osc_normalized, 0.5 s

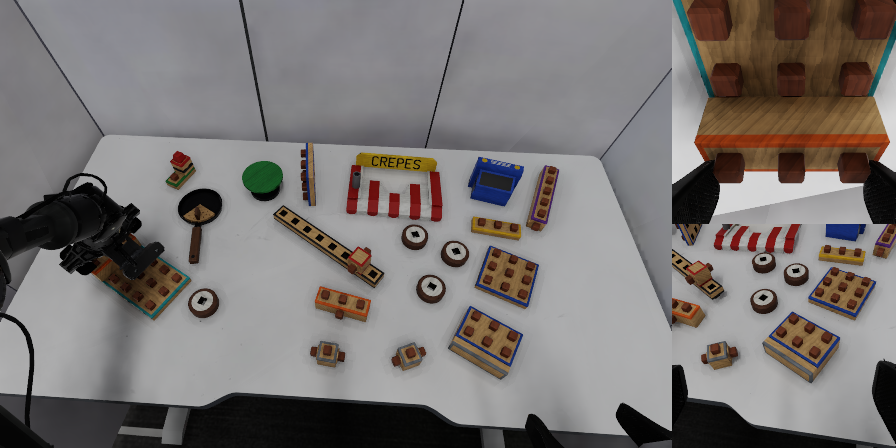R 103 -263 227, 82 21 -53, 19 -98 -10, 99. L 367 440 63, 24 45 -86, -88 48 0, 77. Camera 20 -8 695, 56 4 -83, 7 -100 0

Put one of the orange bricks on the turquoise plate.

[0.000, 0.000, 0.000, 0.000, 0.000, 0.000, -1.00, -0.012, -0.031, 0.043, 0.001, -0.006, 0.007, -0.79]
